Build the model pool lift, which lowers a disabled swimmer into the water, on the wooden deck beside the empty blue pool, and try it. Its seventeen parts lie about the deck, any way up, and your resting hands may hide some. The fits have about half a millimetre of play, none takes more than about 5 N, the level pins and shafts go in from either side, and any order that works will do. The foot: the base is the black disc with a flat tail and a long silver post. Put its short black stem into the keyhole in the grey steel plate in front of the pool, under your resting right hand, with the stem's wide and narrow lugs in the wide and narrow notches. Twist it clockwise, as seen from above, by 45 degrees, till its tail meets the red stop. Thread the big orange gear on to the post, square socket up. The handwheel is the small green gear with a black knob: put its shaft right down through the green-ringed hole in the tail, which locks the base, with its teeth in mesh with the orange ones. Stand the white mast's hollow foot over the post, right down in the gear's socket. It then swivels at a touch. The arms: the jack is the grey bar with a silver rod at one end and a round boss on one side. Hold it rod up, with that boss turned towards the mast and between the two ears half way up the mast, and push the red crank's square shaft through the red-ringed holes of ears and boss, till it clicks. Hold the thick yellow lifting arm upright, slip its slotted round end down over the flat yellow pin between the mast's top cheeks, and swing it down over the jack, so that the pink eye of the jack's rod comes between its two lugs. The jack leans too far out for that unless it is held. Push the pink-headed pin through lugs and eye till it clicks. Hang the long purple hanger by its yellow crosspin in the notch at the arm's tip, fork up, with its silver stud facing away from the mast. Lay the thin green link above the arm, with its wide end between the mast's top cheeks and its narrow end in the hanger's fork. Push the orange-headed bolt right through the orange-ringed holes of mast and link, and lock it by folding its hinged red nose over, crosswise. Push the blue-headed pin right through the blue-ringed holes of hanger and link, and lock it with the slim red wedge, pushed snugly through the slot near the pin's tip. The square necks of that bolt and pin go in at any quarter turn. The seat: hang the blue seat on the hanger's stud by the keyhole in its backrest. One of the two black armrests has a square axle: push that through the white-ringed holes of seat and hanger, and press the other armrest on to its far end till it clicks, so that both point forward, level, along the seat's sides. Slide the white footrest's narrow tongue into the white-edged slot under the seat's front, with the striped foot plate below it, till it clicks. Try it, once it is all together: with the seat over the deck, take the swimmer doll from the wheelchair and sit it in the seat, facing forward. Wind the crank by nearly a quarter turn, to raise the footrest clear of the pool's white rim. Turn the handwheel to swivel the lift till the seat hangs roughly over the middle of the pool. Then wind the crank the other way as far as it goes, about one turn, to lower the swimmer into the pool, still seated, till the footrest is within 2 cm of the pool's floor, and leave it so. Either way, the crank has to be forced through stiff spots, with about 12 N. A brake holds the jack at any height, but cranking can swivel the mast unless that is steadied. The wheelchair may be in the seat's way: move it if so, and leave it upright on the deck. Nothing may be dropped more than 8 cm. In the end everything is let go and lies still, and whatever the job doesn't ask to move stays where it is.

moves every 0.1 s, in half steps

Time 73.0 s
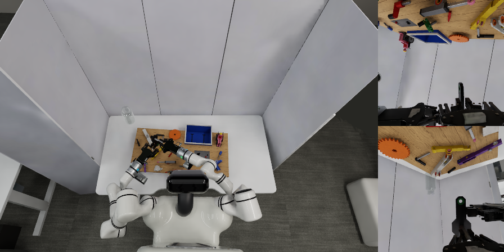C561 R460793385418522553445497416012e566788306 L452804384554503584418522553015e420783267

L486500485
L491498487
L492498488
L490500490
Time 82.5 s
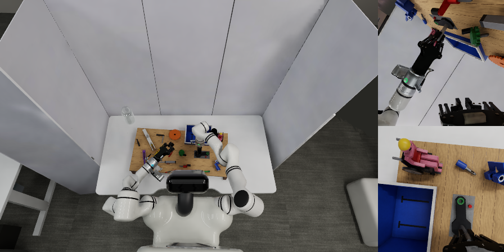C561 R520846390500600501505501400012e548754346 L478816391567495574440557557015e418786289

R501502501501534501490
R501502501500520500490
hold
hold
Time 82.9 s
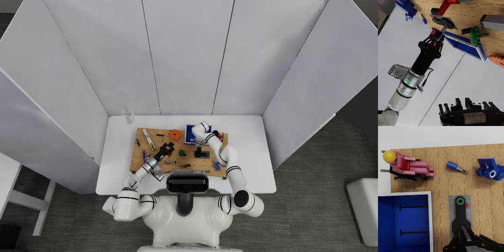C561 R520846390501600501494501400012e548754346 L478816391567495574440557557015e418786289

hold
hold
R499500499500500500514
R497498497500500500508
R499498496500500500506
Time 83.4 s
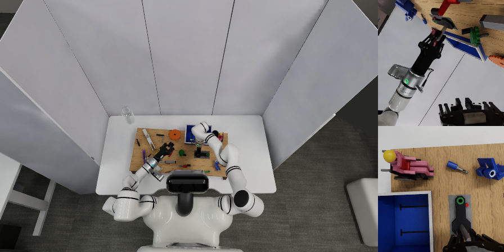C561 R520846390501600501494501400020e548754346 L478816391567495574440557557015e418786289

R500498497
hold
hold
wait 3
R500478500 L489504529497498506500
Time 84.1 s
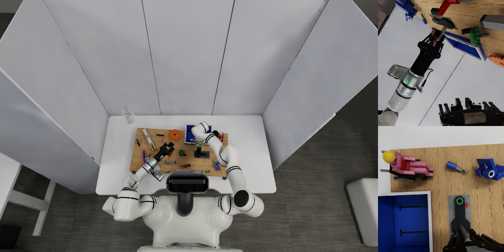C561 R520845389501600501494501400020e549754346 L477816392567496574440557557015e418785290

R499456501 L478508556493494510500
R497464503 L480504546494494508500
R484476501501494507500 L483504546495494510500
R469480496501490513500 L477508560494494511500
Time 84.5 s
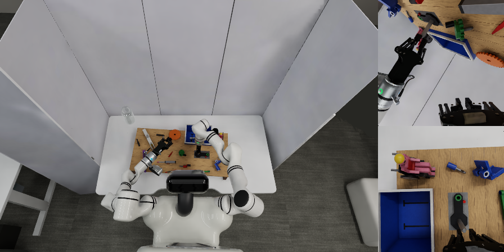C561 R518838390498600501496501400020e551753347 L473818402563504577434555551015e415784295

R466480496502488514500 L473506568492492512500
R480488496501494507500 L483504540496496507500
R472496496501490510500 L484504542496496507500
R455500496502484517500 L477510557493494510500
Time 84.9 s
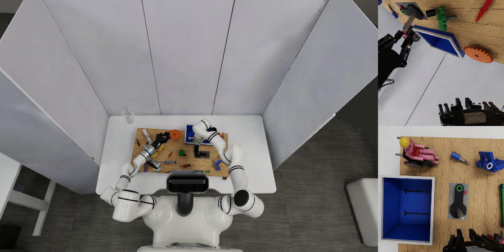C561 R512836389490599502504503400020e554754347 L469820413560512579428553546015e414781302

R444500495502482520500 L473506568492492512500
R437498493503480521500 L474506566492492512500
R427494495505478526500 L475506564492492512500
R451496494504486519500 L484504542497496508500
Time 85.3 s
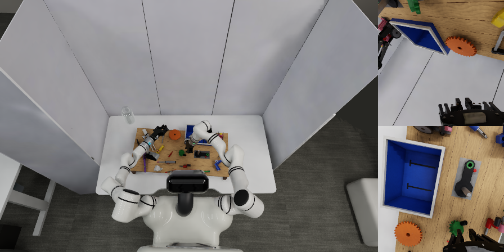C561 R499835389475597503518507402020e554756346 L464821426554521582422549539015e413778312

R452490495505486517500 L490502531498498507500
R438480495508480523500 L488506531497496506500
R448484494504486519500 L492500524
R453480497505488517500 L498498510
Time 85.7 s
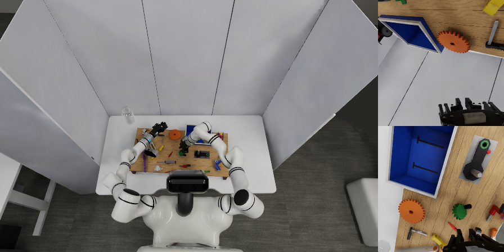C561 R490832388462593503528514405020e555758345 L462822431552524582419546537015e415776316

R443468498509484522500
R448470497508486520500
R452468498508488520500
R446456501510488523500
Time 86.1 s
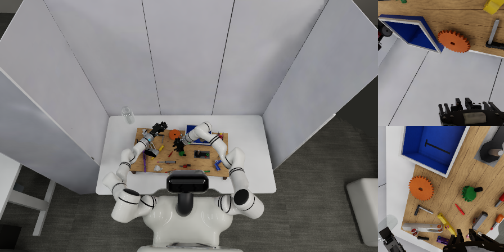C561 R479825388449586505535525410020e556759345 L462822431552524582419546537015e415776316

R450458500509490519500e510498502
R453458500511490520500e510498502
R452448507515488522500
R457456507512490519500
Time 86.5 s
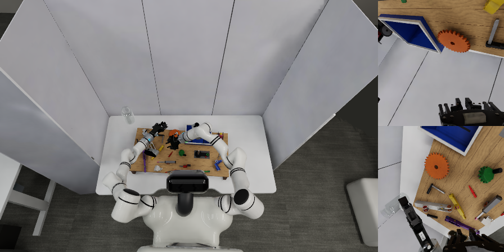C561 R469816389437577507537538415020e557760344 L462822431552524582419546537015e415776316

R459454508513492520500
R454446510516492523500
R460450507513494520500
R461450511515496519500
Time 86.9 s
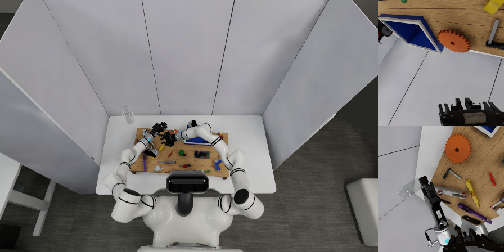C561 R461806391426567512535552422020e558761343 L462822431552524582419546537015e415776316

R460444516520496522500
R466452513518496519500
R470454517518500519500
R469444526523502522500
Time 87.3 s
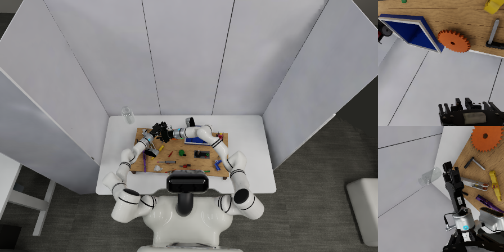C561 R454795395418554519528568432020e558764342 L462822431552524582420546537015e415776316

R480460519518502516500e510506496
R486464526518506516500e514506495
R489452543526508519500
R498450554530514518500
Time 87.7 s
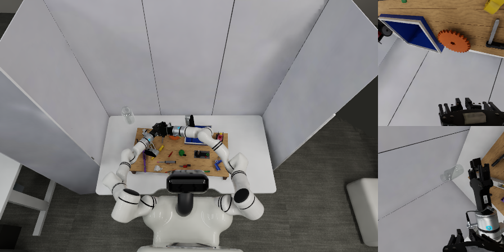C561 R452786403413539531516581444020e560767340 L462822431552524582420546537015e415776316

R507458554529518514500
R523480557528522507500
R536496559527526502500
R524504535515516502500
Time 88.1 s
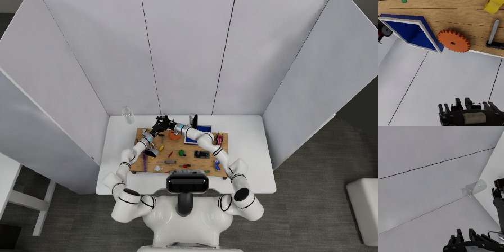C561 R457782414418527551505591459020e561772335 L462822431552524582420547537015e415776316

R523522522509512497500e513510491
R534540528509518495500e513514485
R547546538513520491500
R542550524509516489500
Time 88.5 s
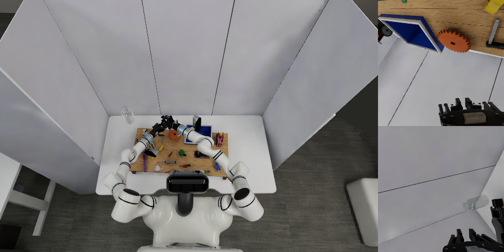C561 R464790420426527562505594465020e562775331 L462822431552524582420547537015e415776316

R538560514503514489500
R535564511500514489500
R522542506499508493500
R518544499499506493500e506506492
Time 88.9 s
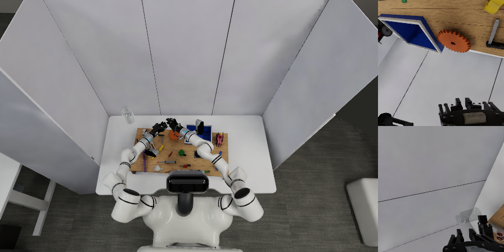C561 R470800422433532567509593465020e560779326 L462822431552524582420547537015e415776316

R527556500499508490500e505508487
R538570503498508486500
R521544499497506491500
R516544493497504491500
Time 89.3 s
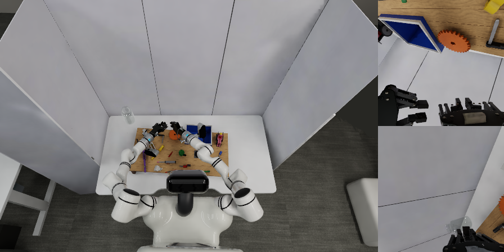C561 R475811422439538570515592464020e561781324 L462822431552524582420547537015e415776316

R520556489496504490500
R527572488493504487500
R516546491496502490500
R515544486496502490500
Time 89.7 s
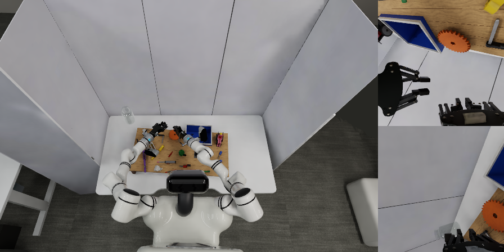C561 R480822421444544570521589461020e560783321 L462822431552524582420547537015e415776316

R518556481495502488500
R523570478491502487500e504504493
R513546485493502493500e507500502
R516536491497500491500
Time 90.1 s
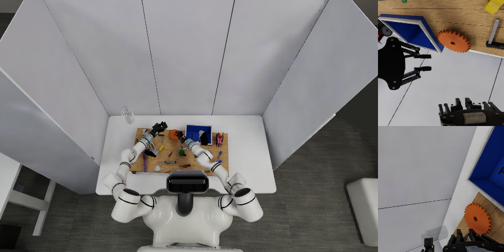C561 R483833417448551568527586456020e560783319 L462822431552524582420547537015e415776316

R513536491497500491500
R515538489495500491500
R509530489495500494500
R506520492
